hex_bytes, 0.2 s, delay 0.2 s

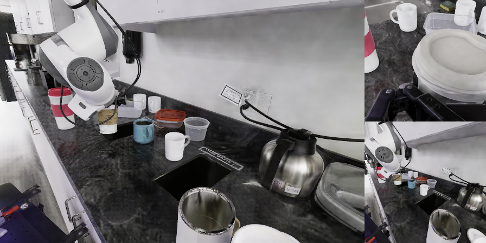R -279 205 671, -23 44 87, 97 0 26, 82. Camera 364, 2 36 93, 100 -6 0

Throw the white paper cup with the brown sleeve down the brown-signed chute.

83A85A9408007A780713E
